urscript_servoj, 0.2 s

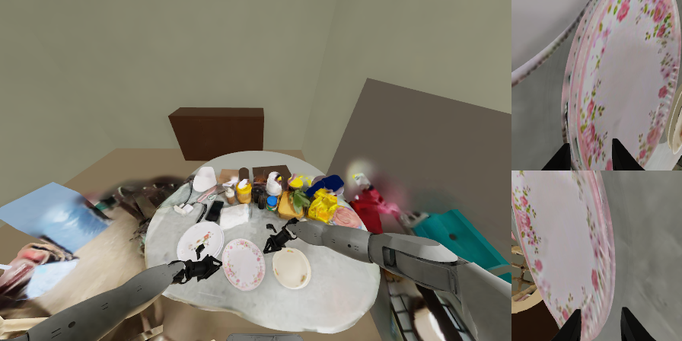R joints -52 -32 96 70 -100 -49 21, 465 3 54, -32 69 -65, 27 -59 -76, 25. L joints 9 65 -57 -97 122 23 -1, 395 244 59, 31 -66 -68, 28 -62 73, 26. Torso joints -143. Base. Camera 155 59 880, 77 0 -64, 1 -100 0
servoj([-0.9005, -0.5610, 1.6788, 1.2202, -1.7478, -0.8627, 0.3644]) # right
rq_move(185) # right
servoj([0.1574, 1.1293, -1.0005, -1.6919, 2.1215, 0.3928, -0.0249]) # left
rq_move(182) # left
set_torso([-0.143])
set_base([0.000, 0.000, 0.0000])

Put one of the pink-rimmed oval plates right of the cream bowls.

servoj([-0.8950, -0.5512, 1.6788, 1.2145, -1.7478, -0.8582, 0.3624]) # right
rq_move(182) # right
servoj([0.1565, 1.1161, -1.0024, -1.6844, 2.1183, 0.3934, -0.0287]) # left
rq_move(181) # left
set_base([0.000, 0.000, 0.0005])
